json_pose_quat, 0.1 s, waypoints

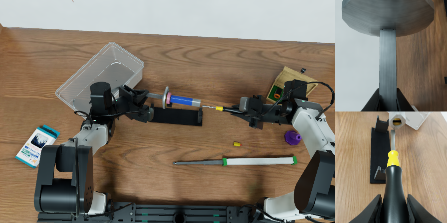R 330 -167 165, 28 81 -51, 94 -13 31, 24. L 385 136 156, 64 -68 -36, -46 3 -89, 14. Camera -23 57 933, 41 0 -91, 4 -100 2
{"right": {"position": [0.330, -0.167, 0.165], "rotation": [0.206, -0.604, -0.626, -0.449], "gripper": 0.024}, "left": {"position": [0.385, 0.136, 0.156], "rotation": [0.124, -0.420, 0.708, -0.554], "gripper": 0.014}}

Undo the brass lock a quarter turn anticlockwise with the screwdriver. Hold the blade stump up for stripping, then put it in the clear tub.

{"right": {"position": [0.334, -0.159, 0.173], "rotation": [0.195, -0.604, -0.627, -0.451], "gripper": 0.011}, "left": {"position": [0.384, 0.136, 0.156], "rotation": [0.122, -0.424, 0.711, -0.548], "gripper": 0.000}}
